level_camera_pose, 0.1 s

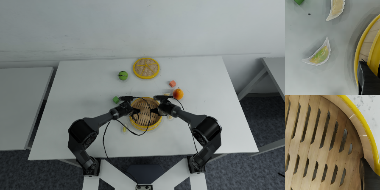R 109 938 431, 1 96 27, 100 -1 -2, 8. L -100 935 433, -1 94 33, 100 0 2, 8. Camera 996, -1 86 52, 100 2 0
R527735358501596527600499498008 L475734358499594533600500502008

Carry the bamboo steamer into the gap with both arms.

R527736357502596529600498500001 L475736357499594534600500501001
